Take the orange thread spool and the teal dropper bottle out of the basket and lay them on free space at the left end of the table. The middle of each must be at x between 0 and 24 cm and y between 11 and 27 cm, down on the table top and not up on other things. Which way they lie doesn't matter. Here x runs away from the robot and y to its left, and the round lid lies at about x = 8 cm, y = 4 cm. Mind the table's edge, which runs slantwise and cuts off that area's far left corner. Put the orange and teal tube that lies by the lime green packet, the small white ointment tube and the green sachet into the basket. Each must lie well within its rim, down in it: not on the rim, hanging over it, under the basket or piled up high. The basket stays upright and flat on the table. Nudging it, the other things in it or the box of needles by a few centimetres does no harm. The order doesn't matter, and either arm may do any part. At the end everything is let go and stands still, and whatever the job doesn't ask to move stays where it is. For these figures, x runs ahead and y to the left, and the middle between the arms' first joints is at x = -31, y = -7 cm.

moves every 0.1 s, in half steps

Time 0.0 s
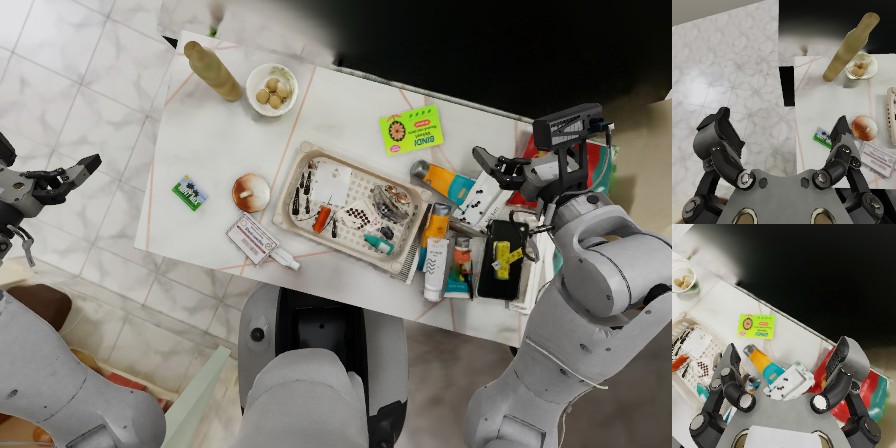C593 R569632284473559576595502532121e569625164 L397623279518556581597504476121e416622163

L524508493496500502500
L549516485490502503500
L589528473482504503487
L608534466478504507487e519502473
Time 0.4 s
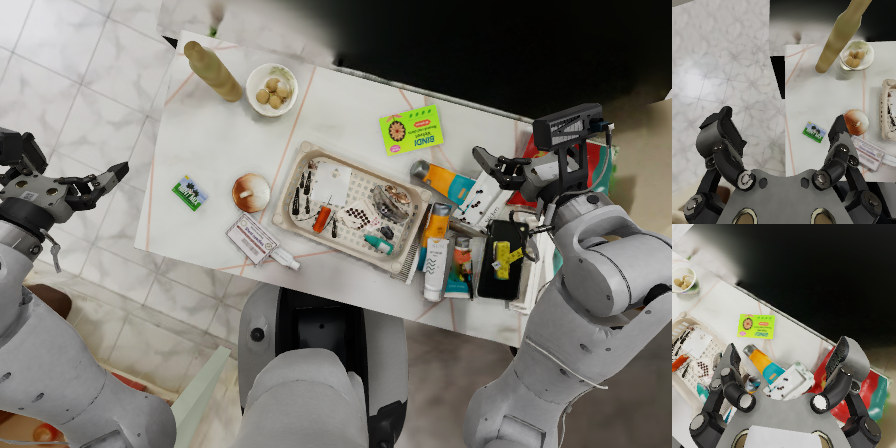C593 R569632284473559576595502532121e569625164 L409628275516564575597504475113e421623161

L624536463476508507482e513500475
L624538459474510509488
L626536461474508507482
L628536463472508505487
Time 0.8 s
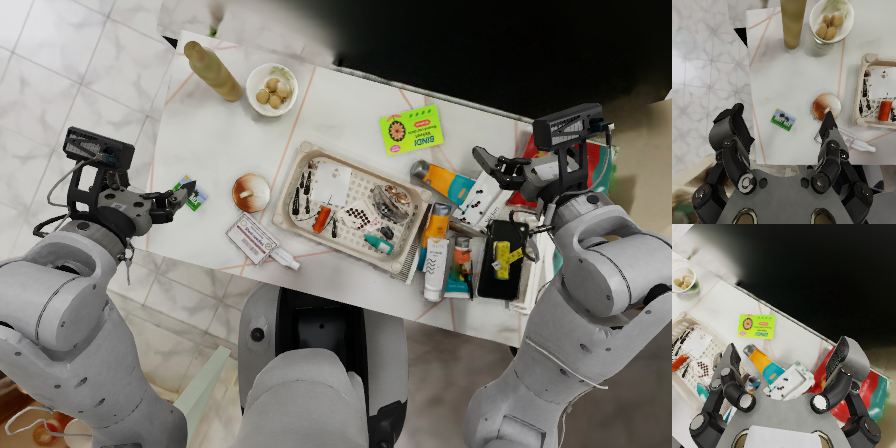C593 R569632284473559576595502532121e569625164 L433636266514579560596505471091e421622162

L626534463470510508480e308454582
L622534463469510512485e224396661
L607552450459512522477e264342727
L603568440449510529484e363312754
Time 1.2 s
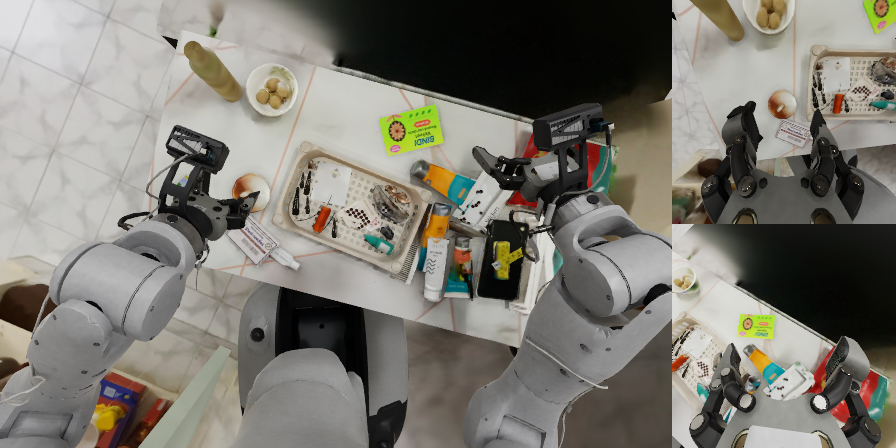C593 R569632284473559576595502532121e569625164 L461639261520588543593497463065e397610184

L589574443452506533480e466336730
L588568453458502532486e544372690
L590564467465506528485e595426633
L595558479475510517491
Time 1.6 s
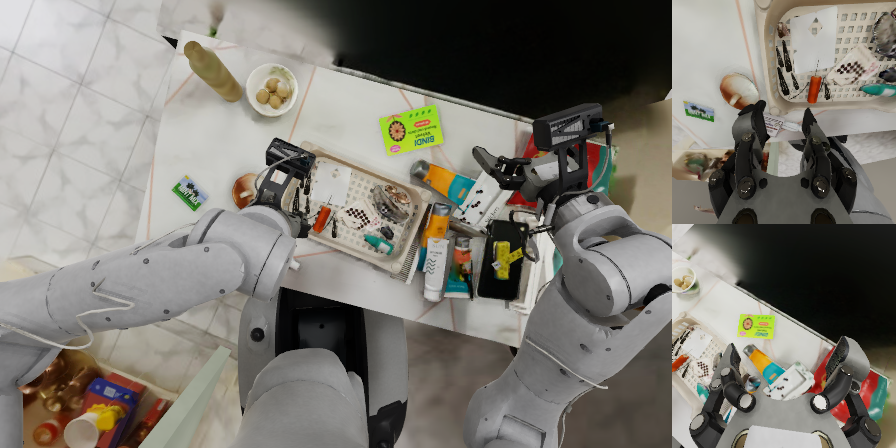C593 R569632284473559576595502532121e569625164 L481653251506599515592501460044e403591216

L577562478476506509495
L559562479478504507500e579502522
L537548486484502505500e553492517
L522530497492502504500
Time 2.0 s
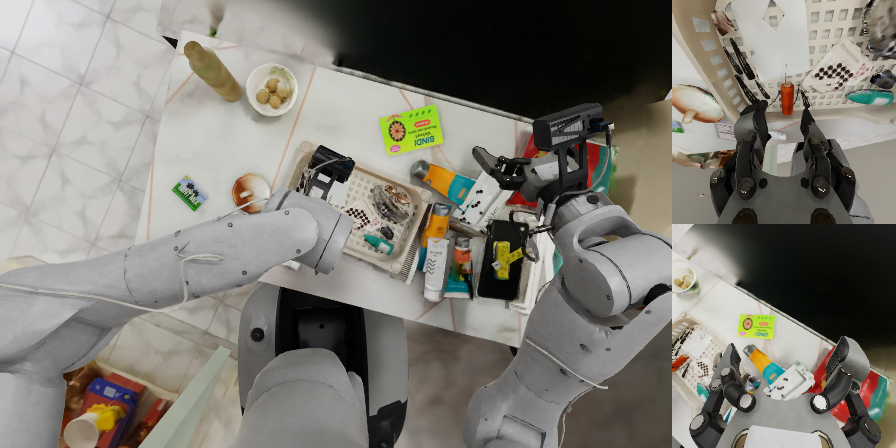C593 R569632284473559576595502532121e569625164 L492663247502600501591499457041e418592220

L510514499
L504504498
hold
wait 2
L500508498
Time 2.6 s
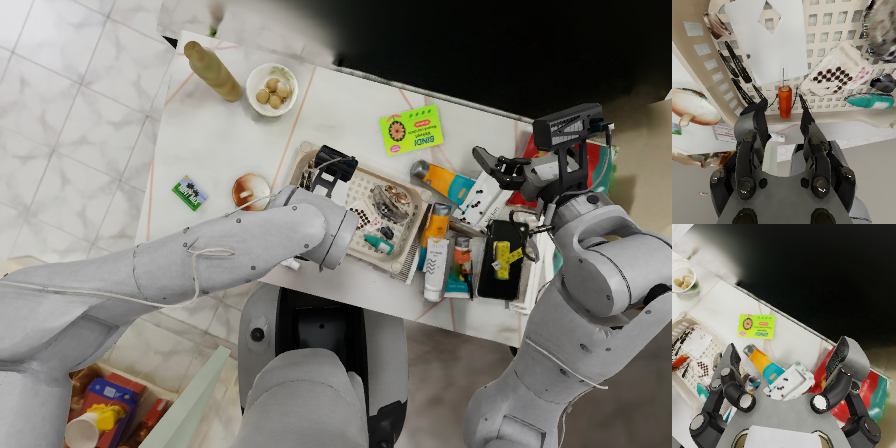C593 R569632284473559576595502532121e569625164 L493665247501600500590499457041e420592221

L500512498
L500512498
L500512500e501484512
L500512500e501480514
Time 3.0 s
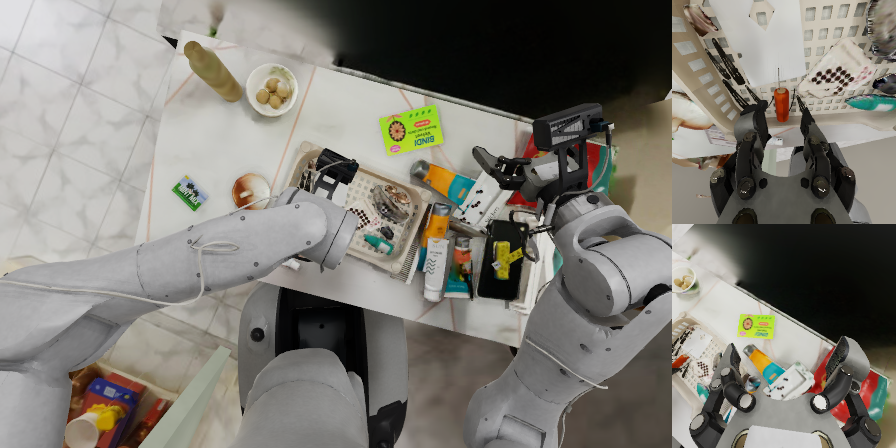C593 R569632284473559576595502532121e569625164 L494668246502600499590498457041e420592221

L494508508
L496510504
L500512502
L500512500e502490506
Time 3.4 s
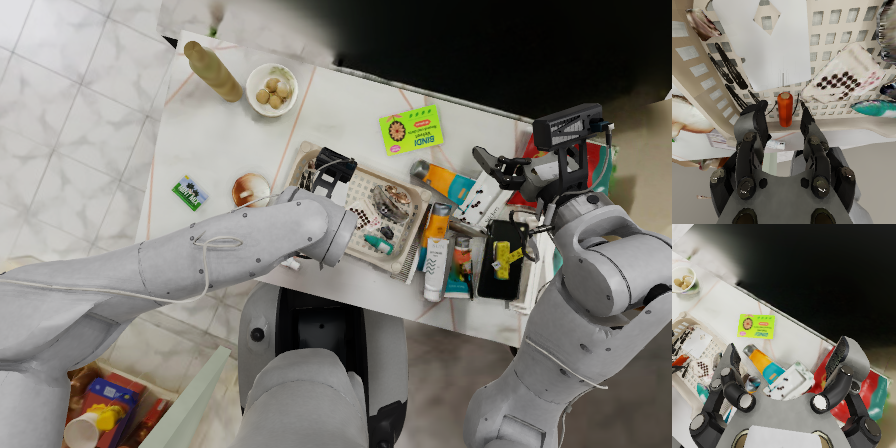C593 R569632284473559576595502532121e569625164 L493670247501600499590499457041e420591222

L500512500e502488508
L496510506
L498508502
L500506500
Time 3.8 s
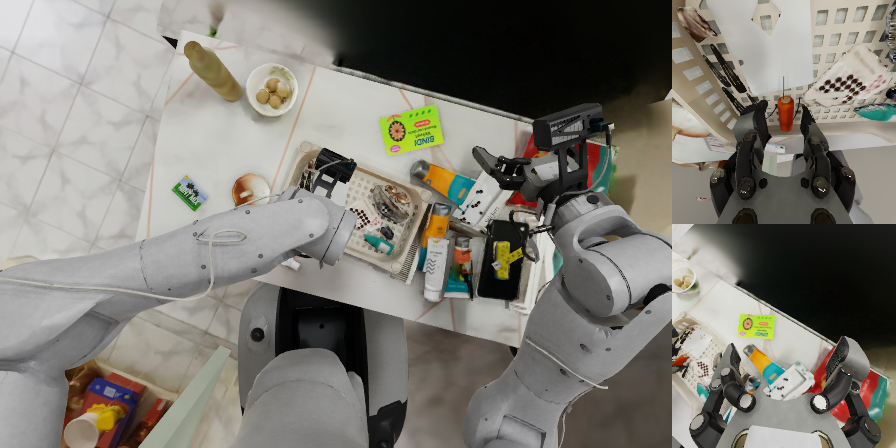C593 R569632284473559576595502532121e569625164 L493672247501600500591499458041e421590222

L502504500
L502502500500500500460
L500502500500500500460e502488508
L500502500500500500474e500488508
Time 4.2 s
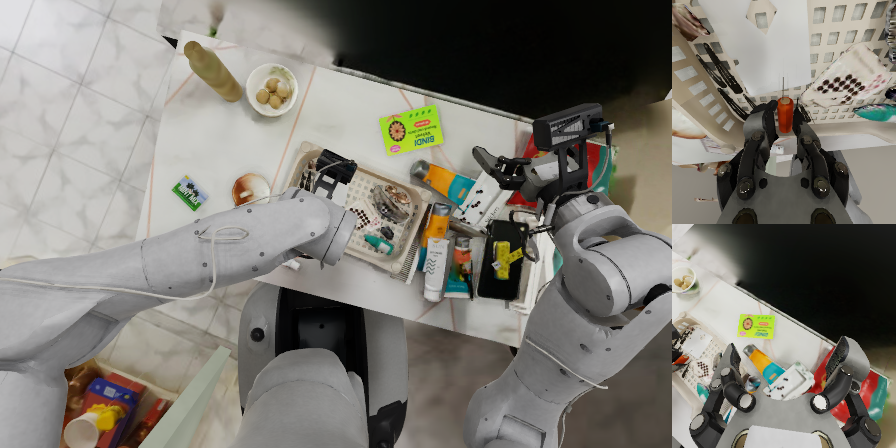C593 R569632284473559576595502532121e569625164 L493672247501600499591498457018e421589223

L496500504502500502483
L498500504502498502483
L498500504502500500483
hold
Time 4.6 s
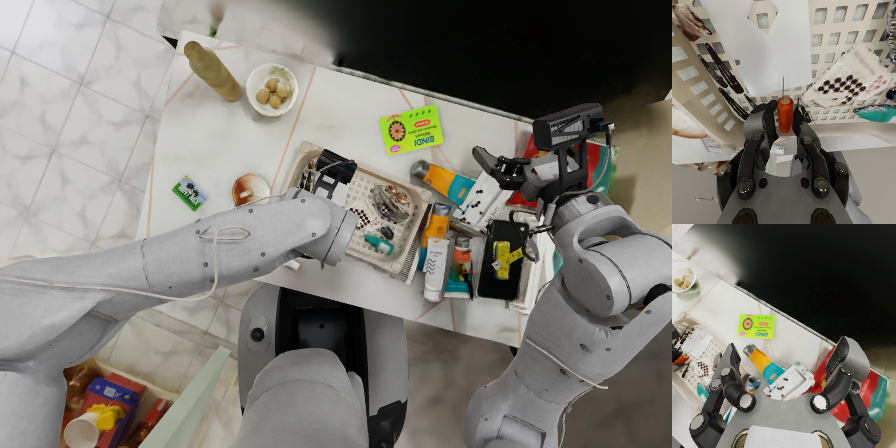C593 R569632284473559576595502532121e569625164 L493672247501600500591499458018e421589223

hold
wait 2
L498472502
L498444502
L502440504
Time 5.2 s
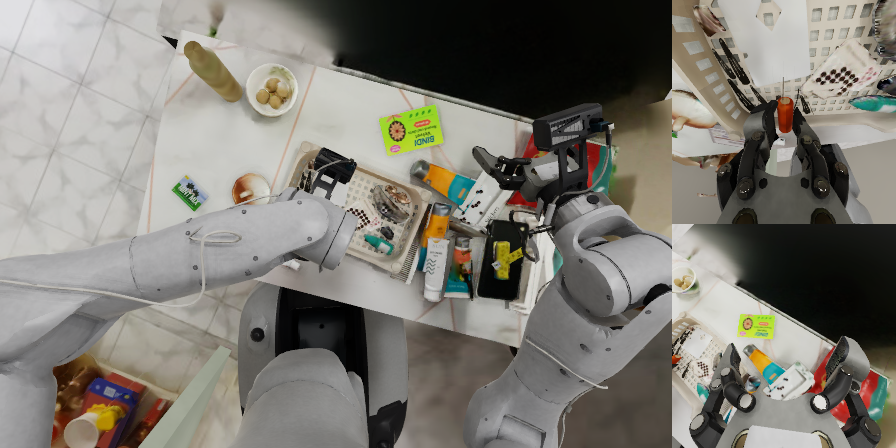C593 R569632284473559576595502532121e569625164 L493666247501600500591499458018e419586225

L502450504
L502472502
L502490502e502484508
Le502488506
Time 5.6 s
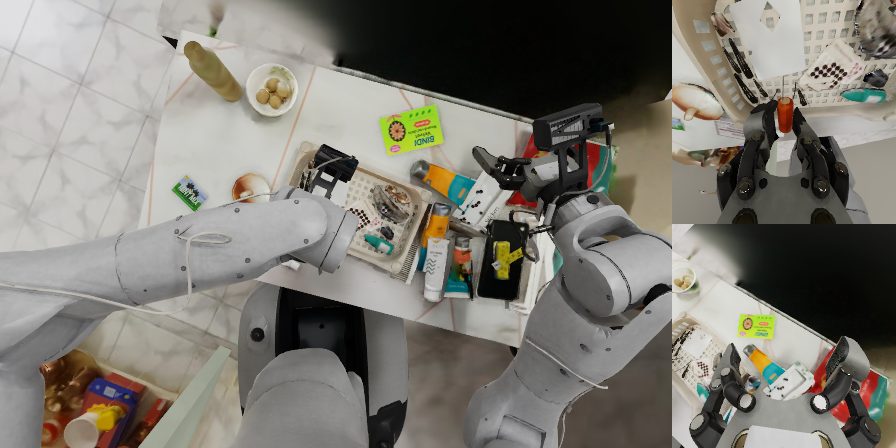C593 R569632284473559576595502532121e569625164 L493661247501600500591499458018e419582226

hold
hold
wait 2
L484482507500510500490
L469464516500520500490
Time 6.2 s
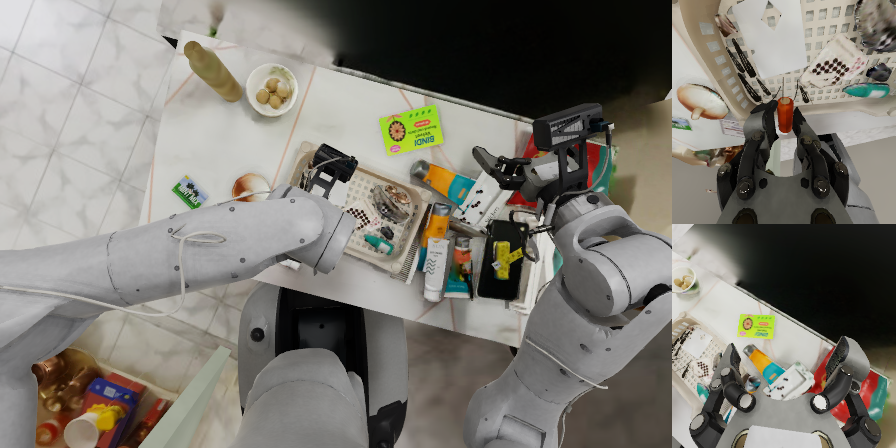C593 R569632284473559576595502532121e569625164 L491659248501600500588499453018e416579227

L434460536500532502490
L410466545500544502490e434436506
L393482554502544502490e426440496
L387492558502544502490
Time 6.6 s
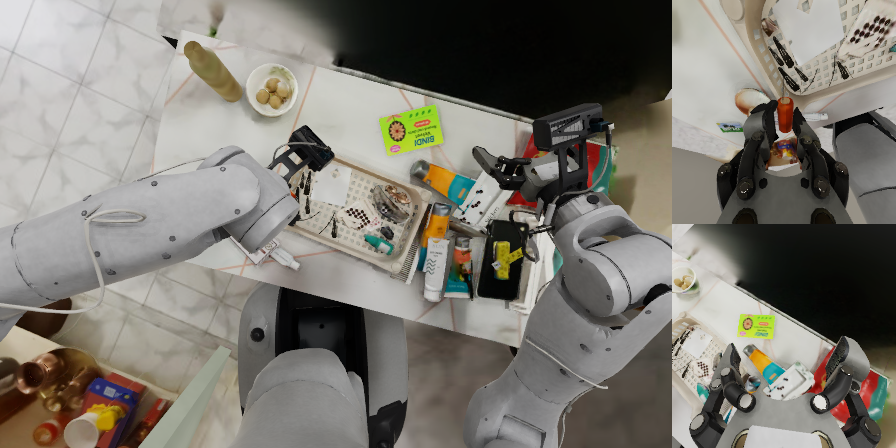C593 R569632284473559576595502532121e569625164 L476654256501600500571499429018e405570228

L385498556500542502490
L385500558502542500490
L385500558502542500490
L383500558502542502490
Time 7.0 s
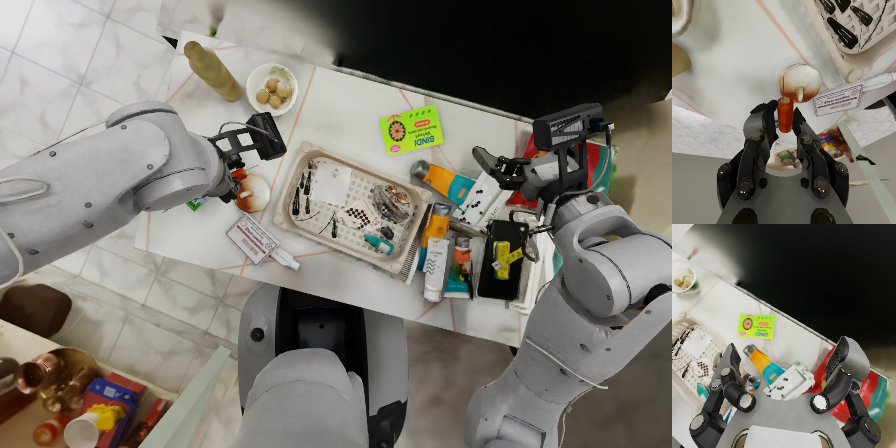C593 R569632284473559576595502532121e569625164 L451654268501600499538499407018e392564223

L385498558502542502490
L385500556500540502490
L391512554500542502490
L397522552502544502490
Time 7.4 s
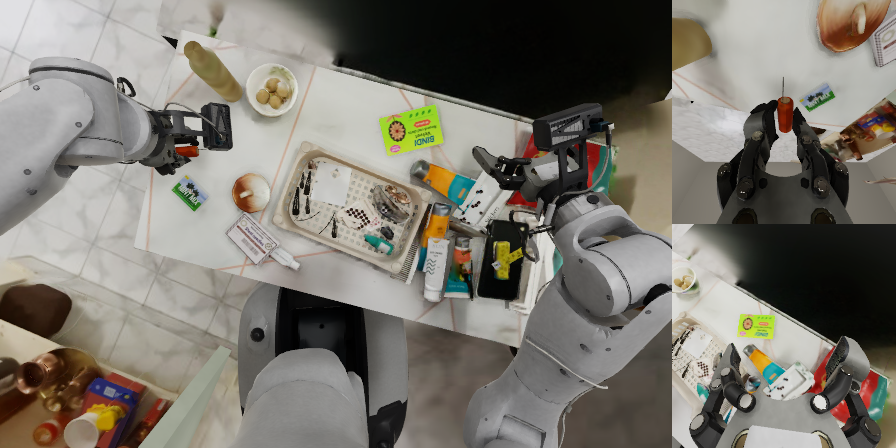C593 R569632284473559576595502532121e569625164 L429655280501600500503500400018e387562220

L437548527500536502490
L474570507500528500490
L502562496498518498490
L500546494
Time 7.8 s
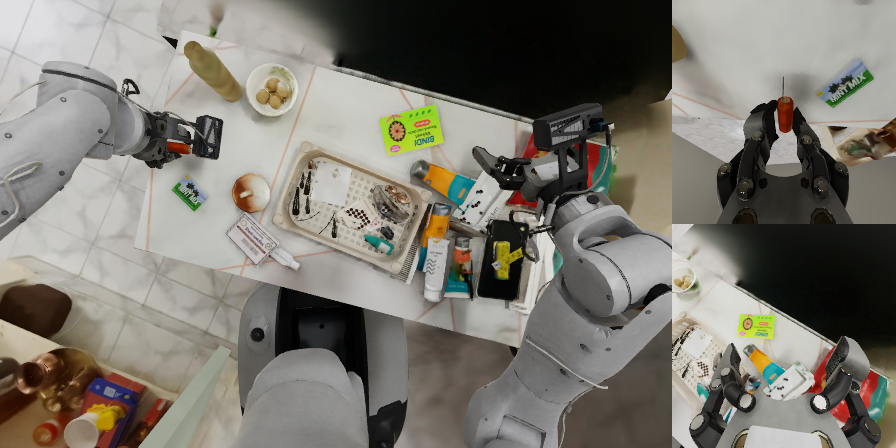C593 R569632284473559576595502532121e569625164 L423665282501600500486500401018e388567220

L502522498e513496509
L500508498e508488508
L496498504
hold
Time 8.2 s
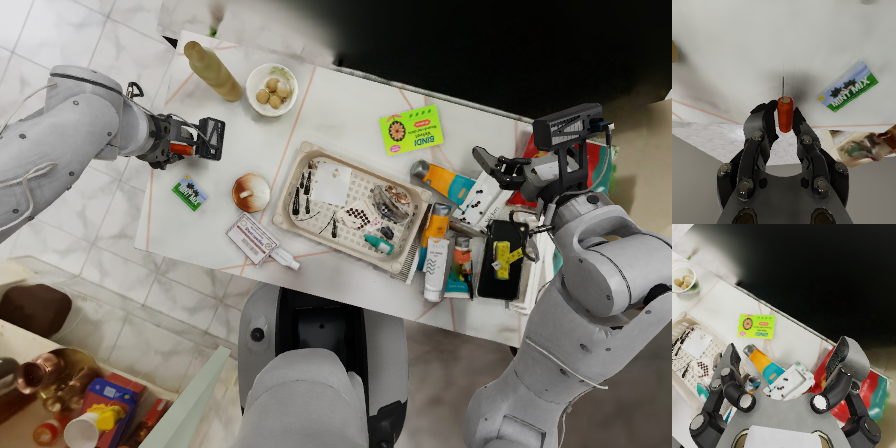C593 R569632284473559576595502532121e569625164 L423668282501600499486500401018e390567221

hold
hold
L500506500
L500510500
L500514498
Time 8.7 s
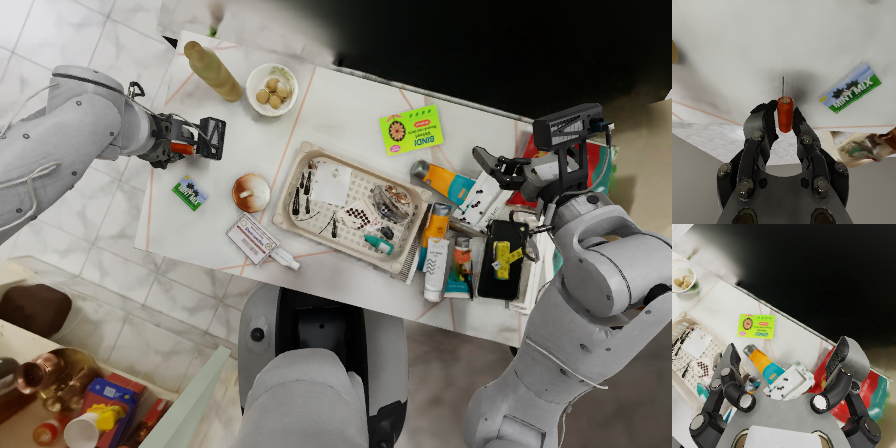C593 R569632284473559576595502532121e569625164 L423668282501600500486500401018e390567221

L500514498e513488511
L500516498e515484513
L496510500
L498510500
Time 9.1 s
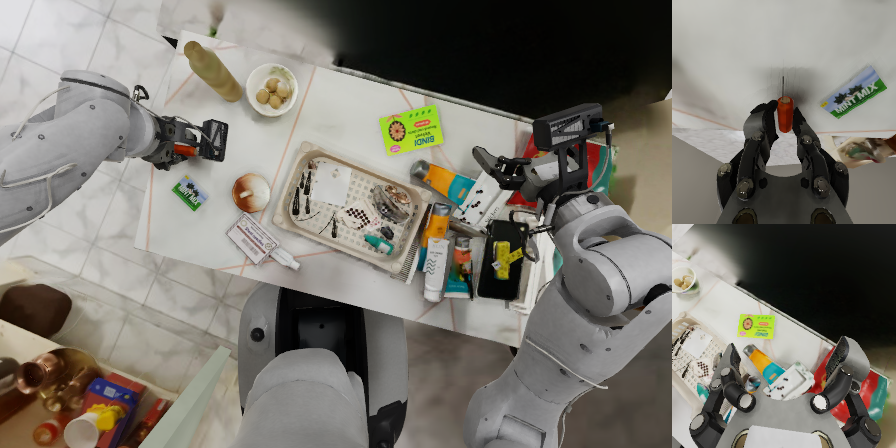C593 R569632284473559576595502532121e569625164 L423671282501600499486500401018e392566222

L500510500
L500508498500498502519
L500506498500498502519e511484509
L502504498500500500515e511484509
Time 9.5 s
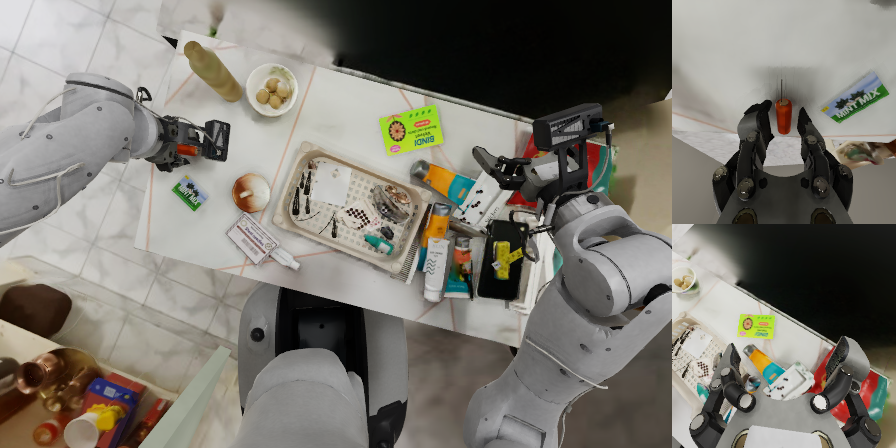C593 R569632284473559576595502532121e569625164 L424673282501600500487500401033e393565223

L496498500
hold
hold
L498472500
